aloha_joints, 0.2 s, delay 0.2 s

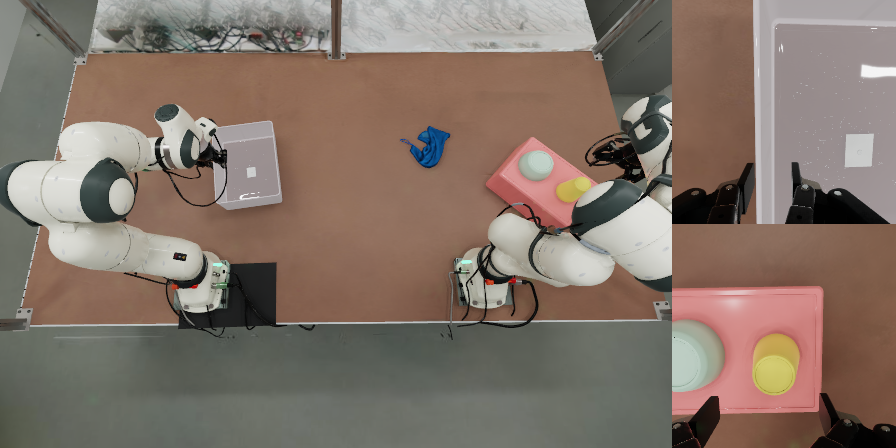R joints -40 -21 -10 -140 -4 117 -3, 264 -843 271, -4 2 -100, -69 -72 1, 84. L joints -11 -4 3 -158 -8 154 -9, 392 473 85, 1 -7 -100, 14 -99 7, 34. Camera -165 30 1238, 27 -1 -96, -1 -100 0
[-0.188, -0.069, 0.059, -2.754, -0.133, 2.691, -0.158, 0.39, -0.694, -0.359, -0.172, -2.444, -0.069, 2.037, -0.057, 0.94]

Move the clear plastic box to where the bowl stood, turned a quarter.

[-0.176, -0.208, 0.060, -2.740, -0.088, 2.541, -0.195, 0.38, -0.694, -0.359, -0.172, -2.444, -0.069, 2.037, -0.057, 0.94]
